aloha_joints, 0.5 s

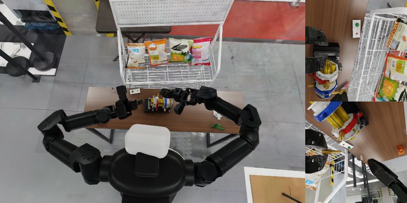R joints 94 -124 -71 -97 11 -19 6, 490 -45 191, 31 80 -51, 31 42 85, 12. L joints -58 61 -77 -135 128 -1 62, 424 95 186, 50 -27 -82, 6 -94 35, 20. Camera 4 -26 1327, 35 2 -94, 5 -100 -1
[-1.012, 1.071, -1.352, -2.353, 2.239, -0.019, 1.090, 0.20, 1.640, -2.171, -1.237, -1.701, 0.193, -0.328, 0.105, 0.12]

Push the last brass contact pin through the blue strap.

[-1.012, 1.071, -1.352, -2.353, 2.239, -0.019, 1.090, 0.20, 1.576, -2.419, -1.190, -1.240, 0.440, -0.649, 0.062, 0.00]
